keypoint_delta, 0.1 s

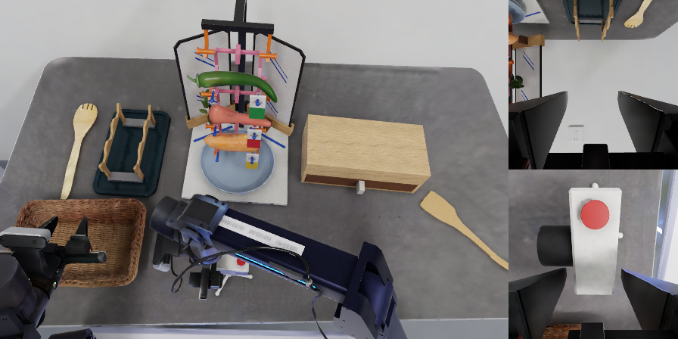R -58 741 189, 0 100 1, -5 1 -100, 55. L -300 611 221, 0 42 91, -100 0 0, 46. Camera 860, 3 88 48, 100 -4 0

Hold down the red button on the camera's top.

R501498500502500502501499493 L500500500496500500505500500
